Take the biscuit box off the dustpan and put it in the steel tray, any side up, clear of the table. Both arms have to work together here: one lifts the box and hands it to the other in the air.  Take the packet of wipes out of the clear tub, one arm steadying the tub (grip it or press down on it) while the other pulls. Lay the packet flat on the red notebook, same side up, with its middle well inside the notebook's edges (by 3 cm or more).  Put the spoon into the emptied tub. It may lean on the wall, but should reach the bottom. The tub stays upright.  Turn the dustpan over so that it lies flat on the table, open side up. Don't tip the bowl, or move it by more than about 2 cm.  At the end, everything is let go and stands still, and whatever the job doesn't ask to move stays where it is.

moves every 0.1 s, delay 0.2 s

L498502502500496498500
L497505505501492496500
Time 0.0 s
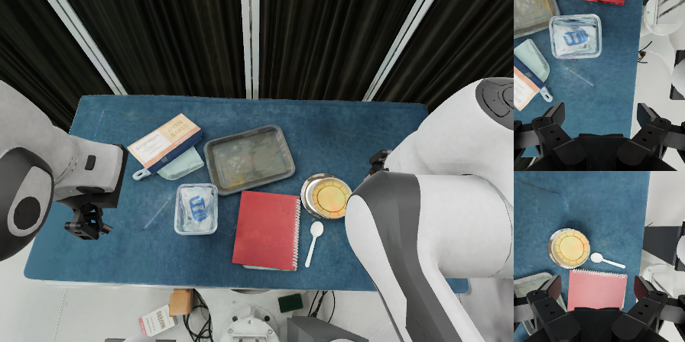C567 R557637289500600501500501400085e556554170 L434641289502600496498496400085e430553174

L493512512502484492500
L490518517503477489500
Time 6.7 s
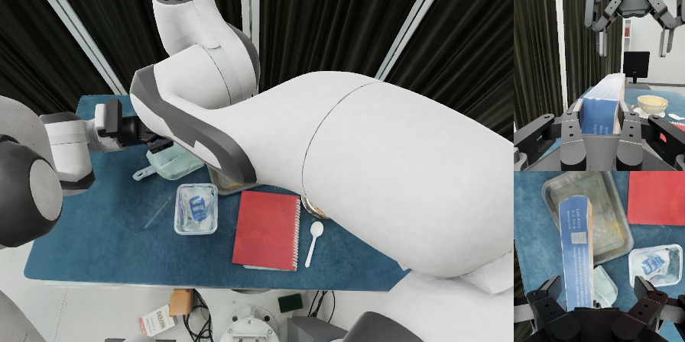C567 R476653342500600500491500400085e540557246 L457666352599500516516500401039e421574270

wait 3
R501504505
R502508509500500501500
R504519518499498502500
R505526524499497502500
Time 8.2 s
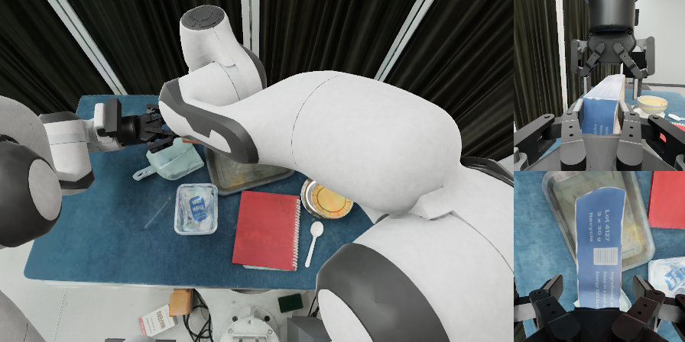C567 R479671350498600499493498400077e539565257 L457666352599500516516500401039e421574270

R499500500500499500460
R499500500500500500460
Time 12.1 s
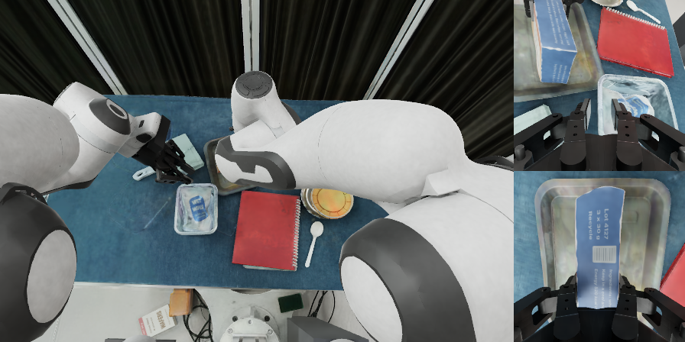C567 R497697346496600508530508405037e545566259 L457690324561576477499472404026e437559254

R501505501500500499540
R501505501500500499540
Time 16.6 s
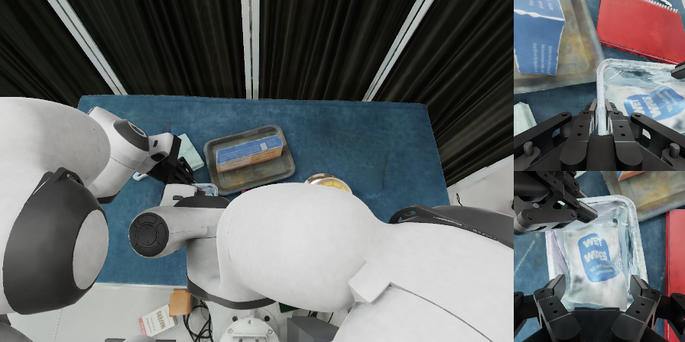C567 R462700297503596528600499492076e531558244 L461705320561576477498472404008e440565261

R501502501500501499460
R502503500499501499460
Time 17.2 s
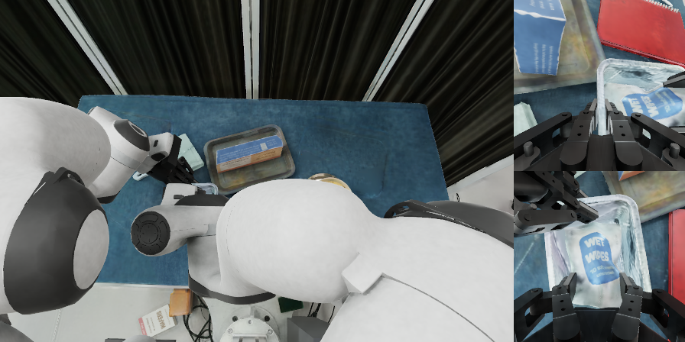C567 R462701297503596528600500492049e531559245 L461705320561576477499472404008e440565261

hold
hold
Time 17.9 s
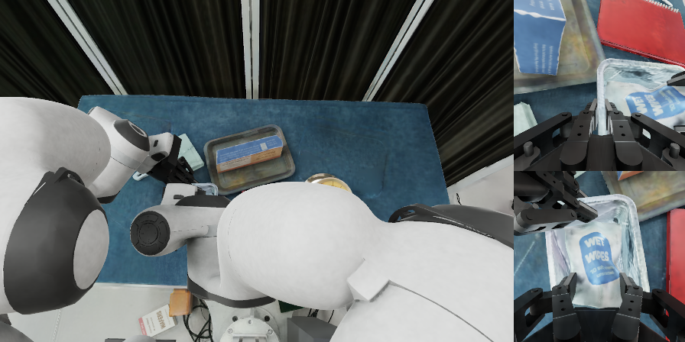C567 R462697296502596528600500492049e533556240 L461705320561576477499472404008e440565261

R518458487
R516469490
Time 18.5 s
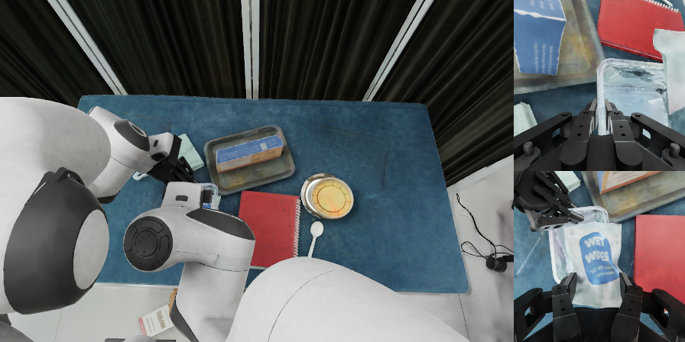C567 R469679290502596528600500492049e541548220 L461705320561576477499472404008e440565261

hold
hold
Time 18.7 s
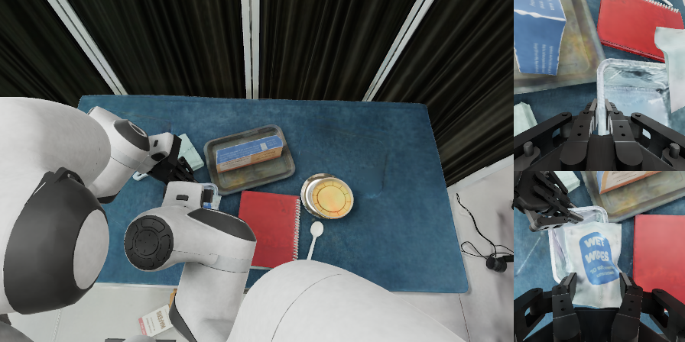C567 R469679290503596528600500492049e541548219 L461705320561576477499472404008e440565261

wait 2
L500500499500500499519
L500500499500500499519
L500500499500500500518
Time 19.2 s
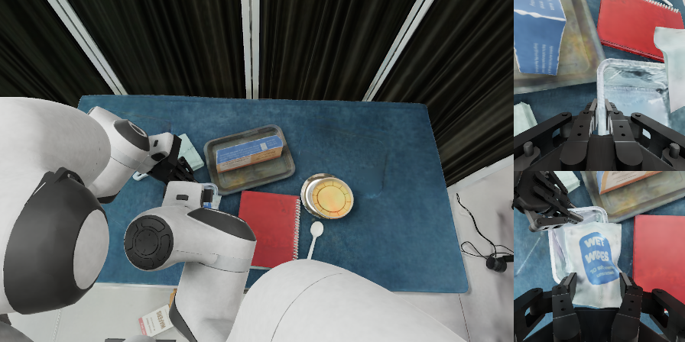C567 R469679290503596528600500492049e541548219 L461705320561576477499472404008e440565261

L500496502500500500508
L500488504
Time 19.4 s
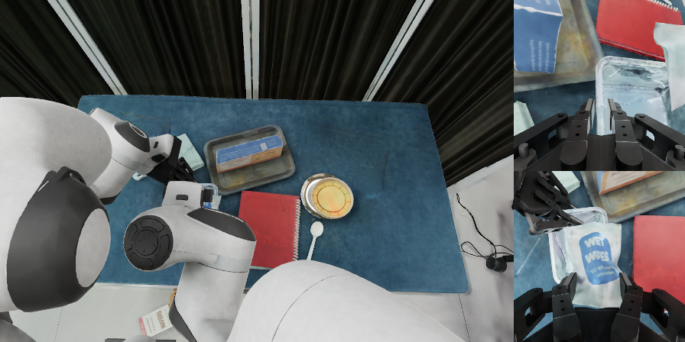C567 R469679290503596528600500492049e541548219 L461706320561576477498472404026e440565261

L500483504
L495473508501499499500
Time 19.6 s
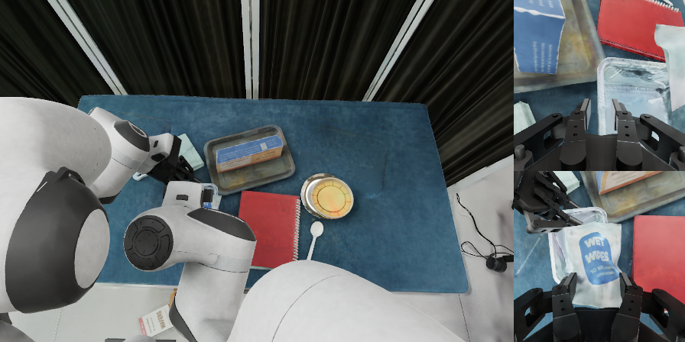C567 R469679290503596528600500492049e541547219 L461705320561576477498472404026e440564261

L491467509502497499500
R505499500501504499490 L476474508504493497507
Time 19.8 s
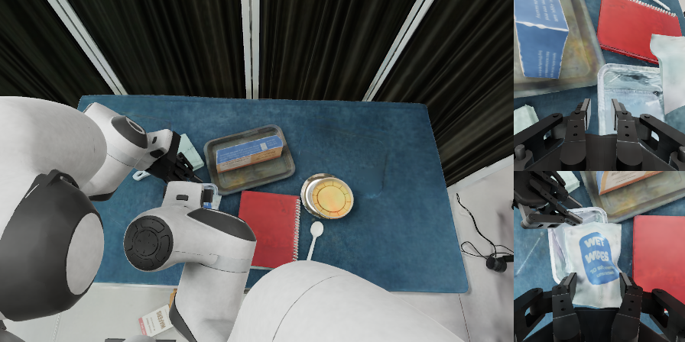C567 R469678290503596528600500492049e541547219 L461701322561576477499473404026e439563259

R509497500501509498490 L465486504506489496507
R519494499503518495490 L446500501509483494515
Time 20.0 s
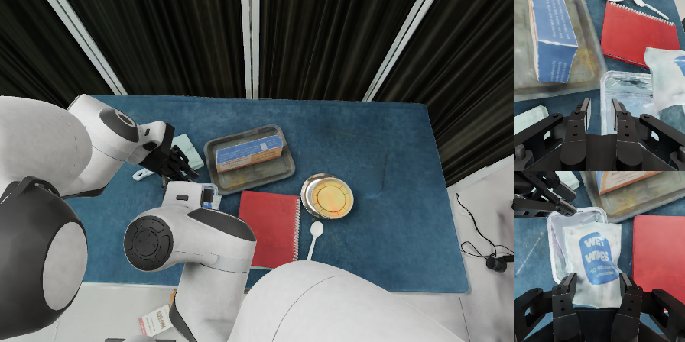C567 R470678290504596529599499489049e541547219 L457693325564575483503475403028e436560255

R524492499505525493490 L437502502512480493510
R529493499507528492490 L432502503514478492515
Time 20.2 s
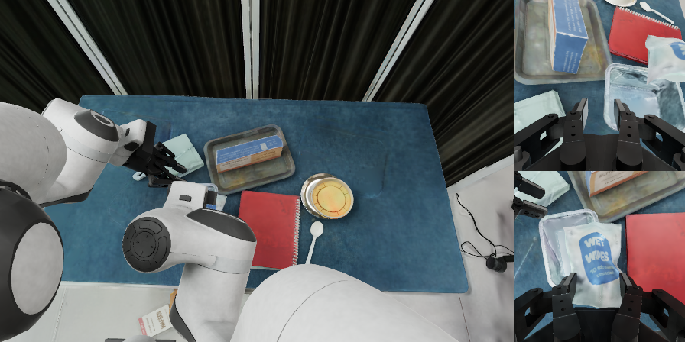C567 R473678290508595529598498481049e541547217 L449693325567574491511479403034e433559254

R528495500507529493490 L432501504514478492507
R530501500508529492490 L442502505512481493505
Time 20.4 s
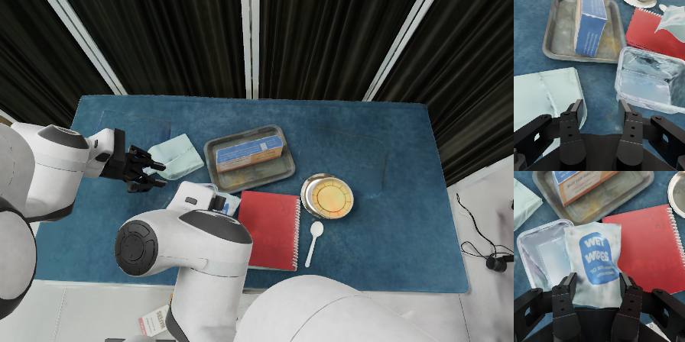C567 R479676290519593530592494461049e542547215 L434693326571570509526487404044e428558253

R529504501509529492490 L450503504510484494500
R528513500511528492490 L469502505507490497500
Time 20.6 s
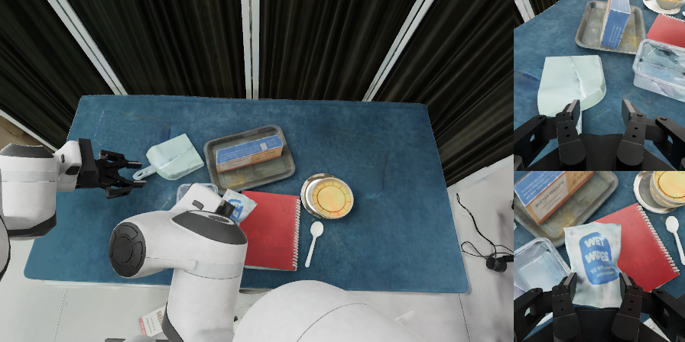C567 R488675290534589529577492436049e541547216 L417693327571563531544495410050e421559253

R528517501512527492490 L481501503505494498500
R528524500513526492490 L495500503502498499500
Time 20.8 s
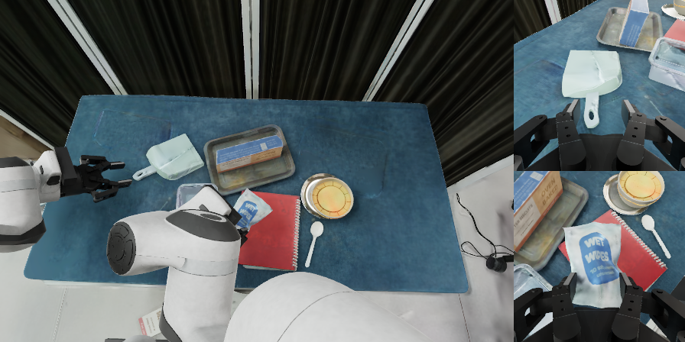C567 R494677289546585528560493420049e540548220 L408694328570559541551499414050e418560254

R527527500513526492490 L497501501
R519532500509518494490 L499500501
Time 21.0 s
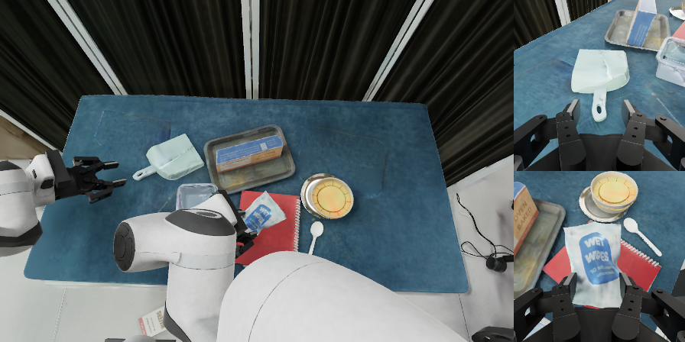C567 R500682289556579525542499409049e538550226 L407694329569557543553500415050e417561255

R509533501505510496490
R502531501503504499490
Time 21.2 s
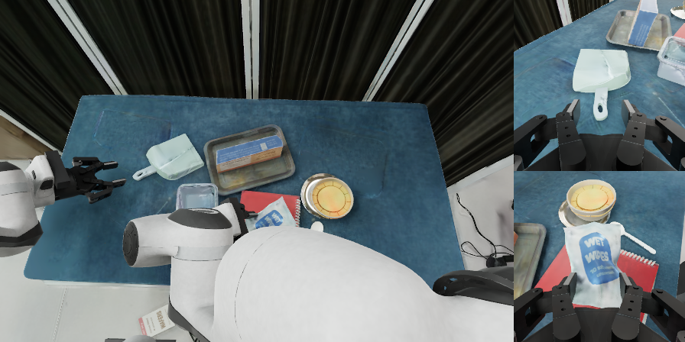C567 R506688289564574522528504404049e535553234 L407694329569557543553500415050e416561255

R500529501
R499522501
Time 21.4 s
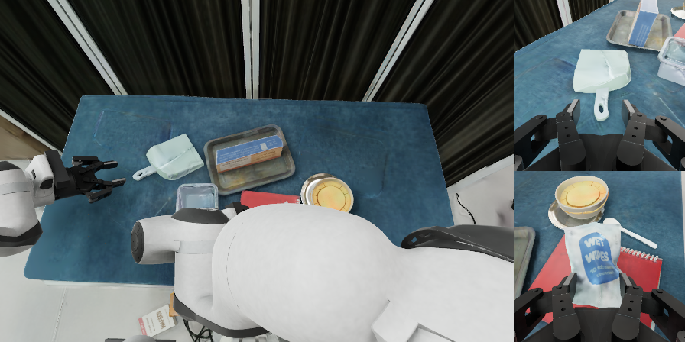C567 R506695289565573521525506403049e533556241 L407694329569557543553500415050e416561255

R499516501
R499506501500500500531
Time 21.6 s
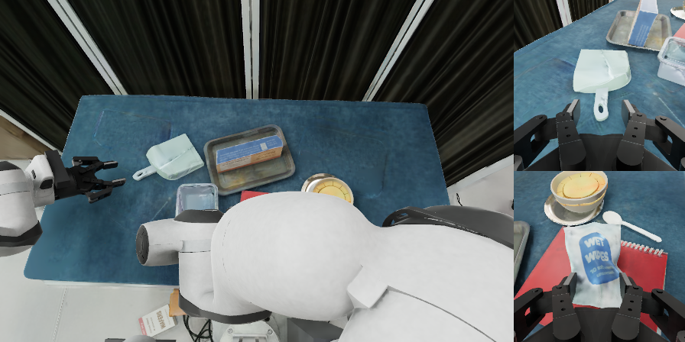C567 R506700289565573521525506403049e531559244 L407694329570557543553500415050e416561255

R499502500500500500531
R499501499499500500531
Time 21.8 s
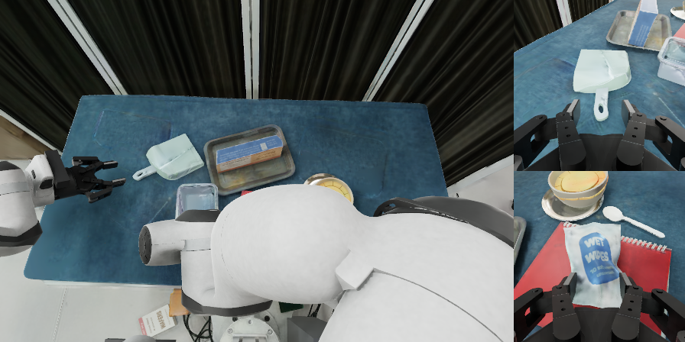C567 R506701289565573521525506403049e531560246 L407694329570557543553500415050e416561255

R500501500499500500524
R500501500499500500515
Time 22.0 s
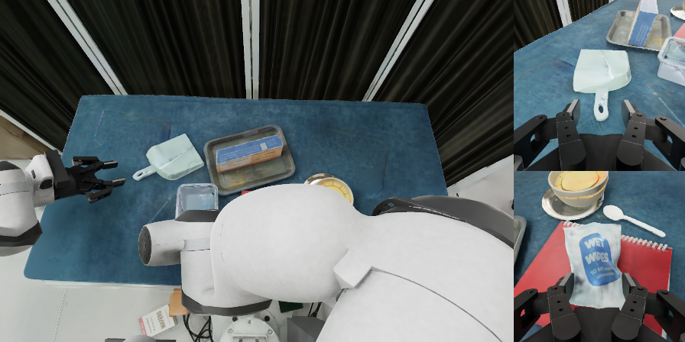C567 R506701289565573521525506403065e530560246 L407694329570557543553500415050e416561255

R500501499500500500507
hold
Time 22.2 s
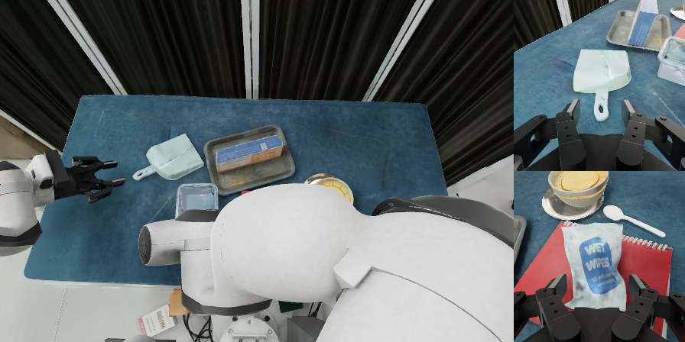C567 R506701289565573521525506403080e530560246 L407694329570557543553500415050e416561255

hold
hold
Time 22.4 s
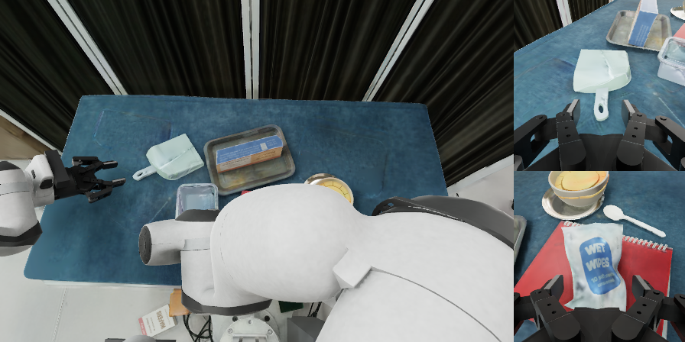C567 R506702289565573522525506403080e530560246 L407694329570557543553500415050e416561255

hold
hold
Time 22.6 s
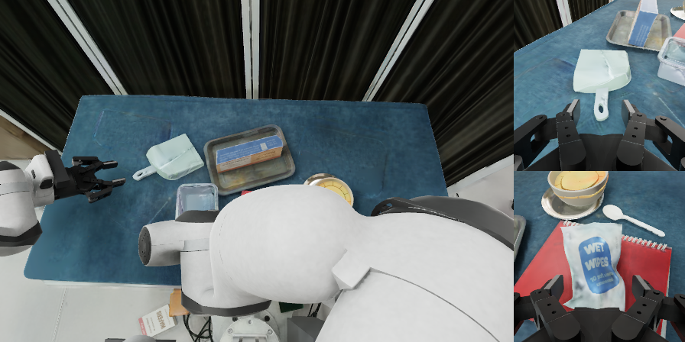C567 R506702289565573521525506403080e530560246 L407694329570557543553500415050e416561255

hold
R497493499 L503506501
R494486498 L506512503
R491473497498499500495 L512523507
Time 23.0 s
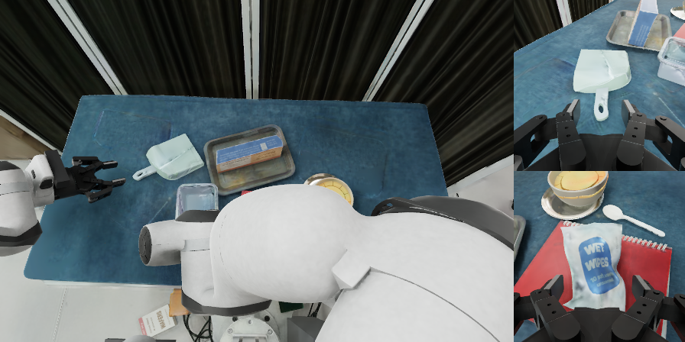C567 R506701289565573521525506403080e530560245 L407694329570557543553500415050e416562256

R491466495497498501495 L515529511
R503473495492494505477 L516527512
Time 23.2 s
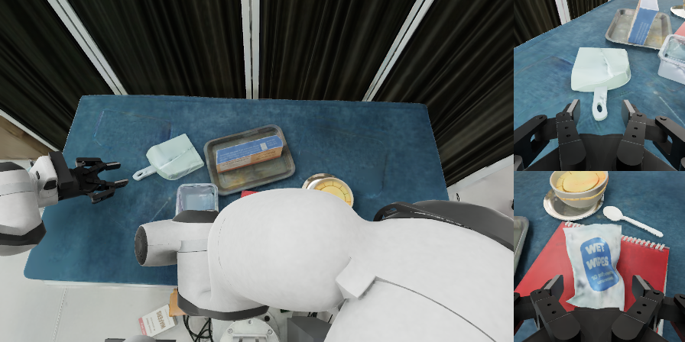C567 R504697288565573521525505403078e531558242 L409699330570557543552500415050e416564259

R516484495487489508480 L514520512
R534498497481484514460 L511511510
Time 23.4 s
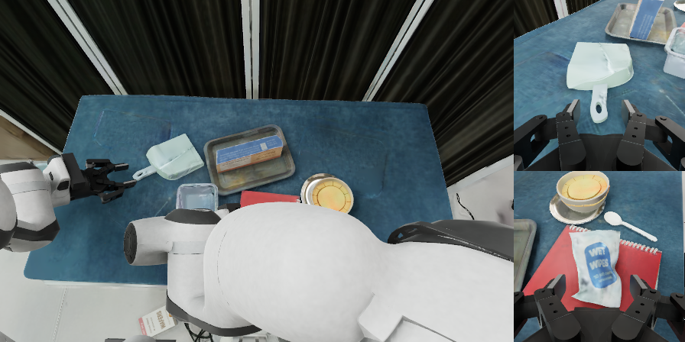C567 R502690287562576520530501405072e534554236 L413705332570557543552499415050e417567263

R536503498478482515462 L509509507
R527502499485488511471 L505505504
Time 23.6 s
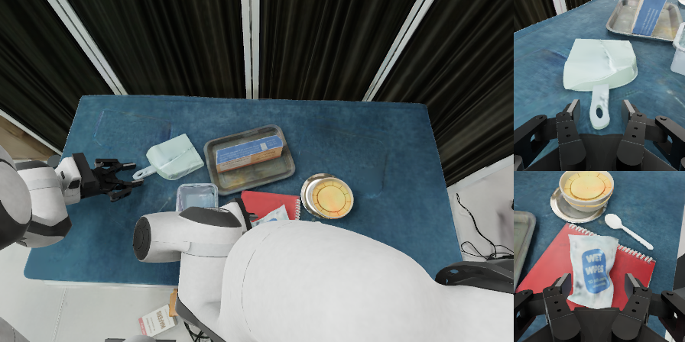C567 R508689287553583516541492409054e540550228 L416708334570557543552500415050e418569265

R527503498485485513474 L502502502500499500460
R532505496481477519483 L499499501500499500460
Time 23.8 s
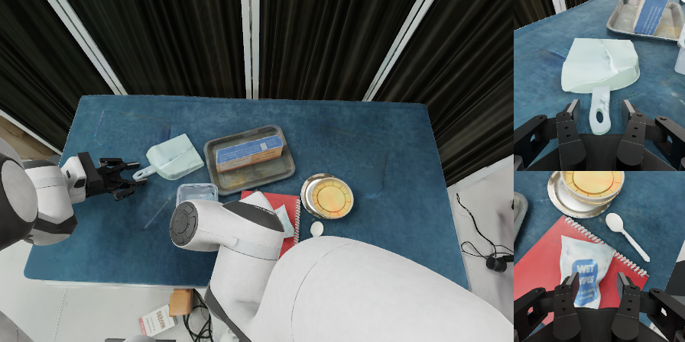C567 R514690287545589511549486414041e543548223 L417709334570557543552500415050e418570266

R550505497478473525491e522494473 L500500500500500500460
R556505498478468528500e524496484 L500500500500500501464
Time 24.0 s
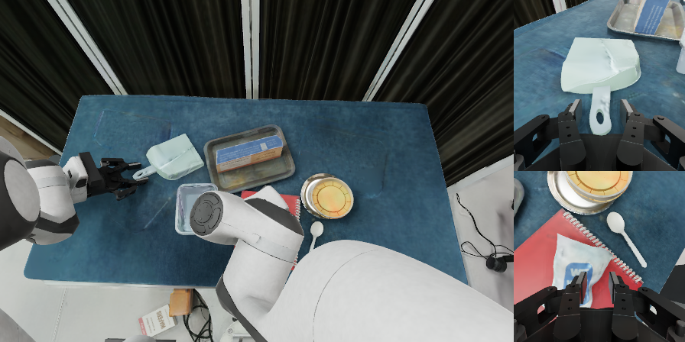C567 R519691286534594504562481424019e546547218 L417709335570557543553499415036e418570266

R551505497479466531500e523498495 L500500500500500501473
R554504498479465533500e523499503 L500500500500500501475
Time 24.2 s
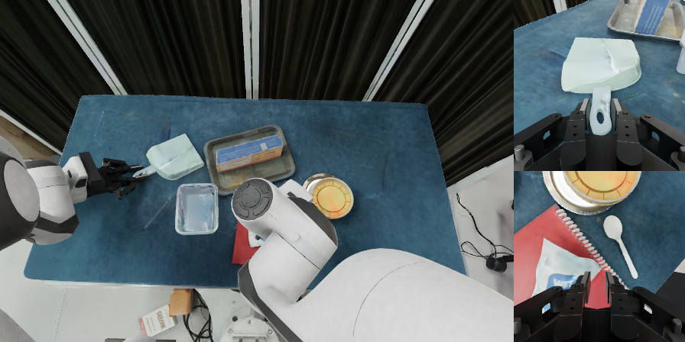C567 R527692286523597498573481435019e548546216 L417709335570557543553499415025e418570266

R549503498483469531500e520500505 L501500500500500500475
R541503498486474527500e516500508 L501500500500500500475
